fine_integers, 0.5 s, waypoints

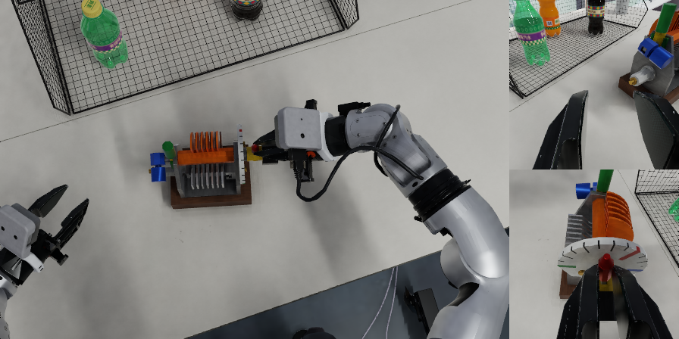R 366 -36 150, 18 85 -50, 98 -12 17, 9. L 347 231 125, 72 -66 -20, -68 -74 0, 33. Camera 87 22 917, 31 -5 -95, -17 -99 0
36633,-3578,15030,-16649,-16271,-11226,922,34686,23059,12529,19839,-7729,16207,3303

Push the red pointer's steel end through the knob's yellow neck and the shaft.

36849,-3613,13643,-16644,-16303,-11216,0,34699,23041,12511,19831,-7734,16208,3276
